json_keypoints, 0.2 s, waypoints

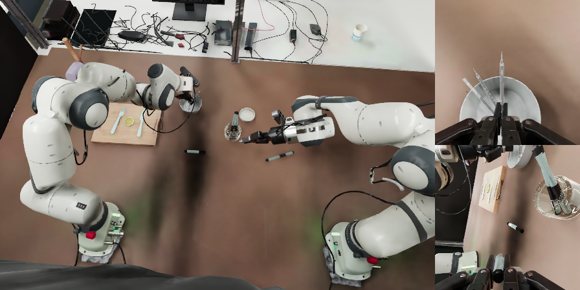R 360 -70 167, -2 89 -45, 23 -43 -87, 14. L 618 214 74, 29 -30 -91, -71 -70 0, 3. Camera -146 23 1168, 43 3 -90, 8 -100 1
{"right": {"points": [362.2, -177.0, 220.7, 356.2, -62.5, 181.4, 364.0, -77.2, 152.0]}, "left": {"points": [583.1, 249.8, 183.2, 610.1, 206.0, 74.2, 626.7, 222.5, 74.2]}}

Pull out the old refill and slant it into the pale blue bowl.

{"right": {"points": [362.3, -177.0, 220.7, 357.8, -65.5, 175.5, 362.5, -74.2, 157.9]}, "left": {"points": [586.2, 252.8, 178.5, 615.0, 210.4, 69.5, 629.2, 224.5, 69.6]}}
